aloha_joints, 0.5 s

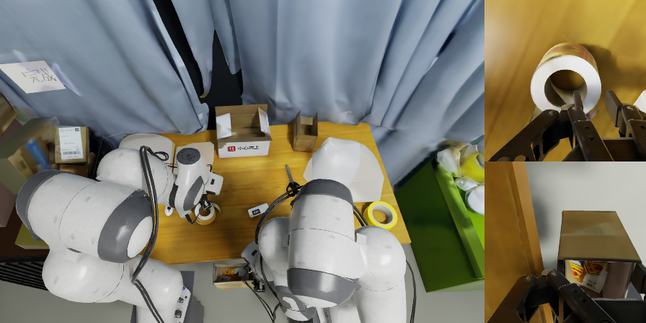R joints 85 22 -8 -175 0 208 -14, 78 -14 -25, 8 18 -98, -100 -2 -8, 67. L joints -16 -6 -6 -166 -4 160 40, 321 188 68, -1 0 -100, 85 53 0, 30. Camera -120 28 1127, 51 0 -86, 1 -100 0
[-0.272, -0.100, -0.101, -2.905, -0.072, 2.797, 0.690, 0.35, 1.490, 0.391, -0.140, -3.047, 0.001, 3.635, -0.248, 0.76]

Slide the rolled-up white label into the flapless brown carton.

[-0.263, -0.055, -0.333, -2.712, -0.072, 2.665, -0.255, 0.35, 1.490, 0.391, -0.140, -3.047, 0.001, 3.635, -0.248, 0.76]
